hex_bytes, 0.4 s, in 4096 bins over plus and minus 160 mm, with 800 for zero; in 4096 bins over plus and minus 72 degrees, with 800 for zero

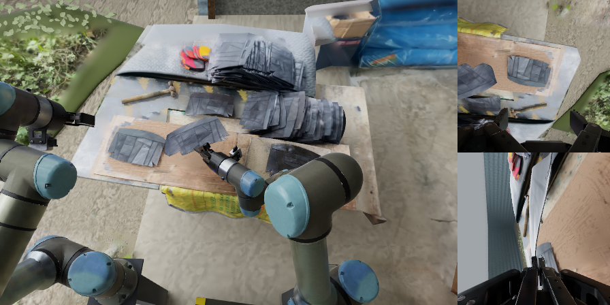R -101 900 578, -64 37 67, 25 93 -27, 4. L -430 639 497, 0 87 50, -100 0 1, 87. Camera 1067, 2 85 53, 100 -2 0

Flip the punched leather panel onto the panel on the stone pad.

8027D07EC80A81045AFFF800800800800800800011
